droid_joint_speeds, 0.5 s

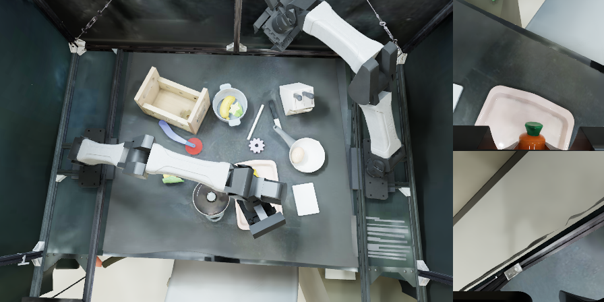R joints -46 135 129 -60 12 78, 400 -91 128, 43 12 -89, -53 -77 -36, 72. L joints -13 148 138 -57 24 47, -147 -74 61, -46 -27 -84, -46 89 -3, 28. Camera -185 8 983, 23 1 -97, 4 -100 0

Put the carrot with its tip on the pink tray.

[0.00, 0.00, 0.00, 0.00, 0.00, 0.00, 0.03, 0.01, 0.09, 0.08, -0.05, -0.02, -0.01, 0.70]
